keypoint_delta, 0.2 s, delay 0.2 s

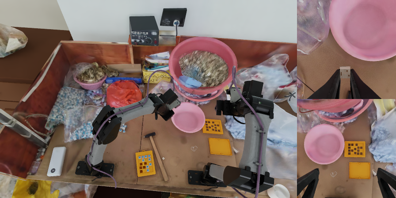R 392 678 399, 1 88 47, 100 2 -6, 90. L 134 849 463, 36 90 25, 60 -2 -80, 14. Camera 981, 2 83 55, 100 -2 0

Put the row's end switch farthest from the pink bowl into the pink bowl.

L603546531508495499519494495
